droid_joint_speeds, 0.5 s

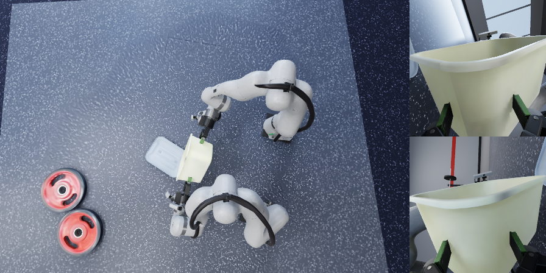R joints -11 19 15 -138 96 97 -77, 459 -12 226, 8 100 0, 17 -1 -98, 88. L joints -34 50 57 -128 -97 51 83, 465 196 171, 6 -100 -2, -18 -3 98, 88. Camera 394 99 1445, 4 -13 -99, -96 -29 0

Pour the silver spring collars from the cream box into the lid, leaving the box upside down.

[0.02, 0.12, 0.01, 0.17, 0.07, 0.12, 0.46, 0.00, 0.04, 0.01, -0.07, 0.06, -0.14, 0.13, -0.54, 0.00]
